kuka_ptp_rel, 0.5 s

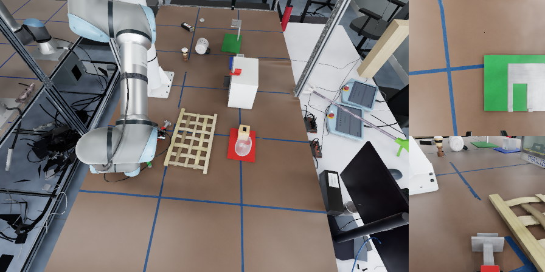R joints -21 -108 80 40 51 7, 134 -409 17, 31 78 -54, 93 -37 0, 21. L joints -82 -95 -98 -86 -135 -6, 526 711 223, -1 1 -100, -11 -99 -1, 35. Camera 422 -1125 1014, -3 57 -82, 100 8 1

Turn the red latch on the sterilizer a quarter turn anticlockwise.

R: GRIP(0.0)
L: PTP_REL {A1 9.58, A2 -4.66, A3 -8.60, A4 1.56, A5 4.47, A6 -14.84}
